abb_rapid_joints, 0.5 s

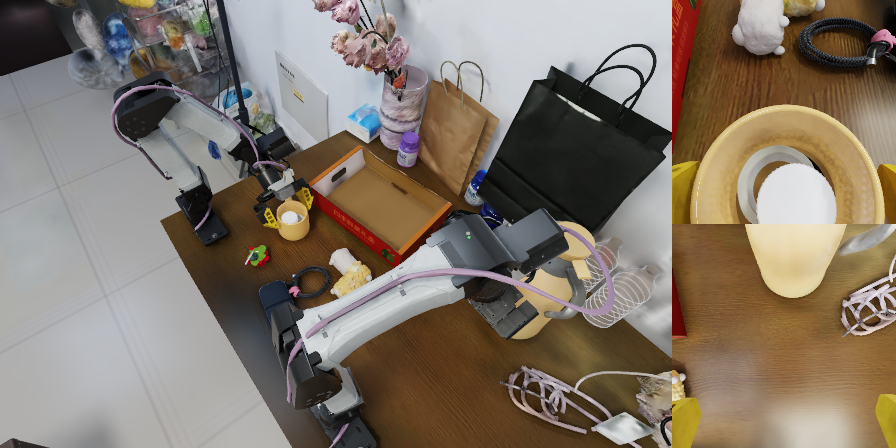R joints -14 78 97 -83 -7 -10, 275 -359 308, 45 1 -89, -3 -100 -2, 94. L joints -13 77 26 -17 52 64, 188 133 63, 3 -81 -58, -100 -5 1, 94. Camera -99 -452 909, 35 47 -81, 80 -59 0
T_ROB_R: MoveAbsJ [-13.8,77.7,97.1,-83.4,-6.6,-10.1], vmax, fine, tool0;
T_ROB_R: g_MoveTo 94.4;
T_ROB_L: MoveAbsJ [-13.0,77.2,25.6,-17.5,51.7,63.5], vmax, fine, tool0;
T_ROB_L: g_MoveTo 94.4;

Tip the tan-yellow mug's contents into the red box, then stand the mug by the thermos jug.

T_ROB_L: MoveAbsJ [-13.0,75.9,26.5,-20.5,51.8,63.5], vmax, fine, tool0;
T_ROB_L: g_MoveTo 67.7;
